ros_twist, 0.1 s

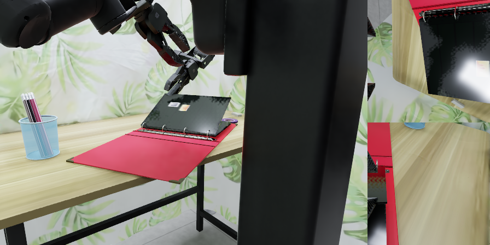R 439 -138 122, -2 78 -63, 32 -59 -74, 30. L 151 9 266, -2 -75 -67, 39 -62 68, 55. Camera -480 479 269, 78 -58 -24, -60 -80 0

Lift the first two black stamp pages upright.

right_twist: {linear: {x: -0.062, y: 0.096, z: 0.191}, angular: {x: -0.37, y: -0.16, z: 0.32}}
right_gripper: {position: 0.024}
left_twist: {linear: {x: 0.000, y: 0.000, z: 0.000}, angular: {x: 0.00, y: 0.00, z: 0.00}}
left_gripper: {position: 0.055}
